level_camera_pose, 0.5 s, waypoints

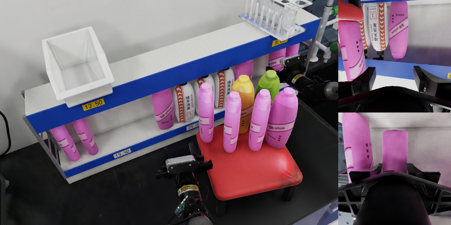R 367 729 931, -32 18 93, -94 0 -33, 44. L -37 666 497, -16 -1 99, -99 0 -16, 66. Camera 905, -7 71 70, 100 10 0
R592682483468518593406500467044 L491666374484499599401500484066

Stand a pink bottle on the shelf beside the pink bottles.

R591688486467506594406501467033 L512669373507504600400500507067
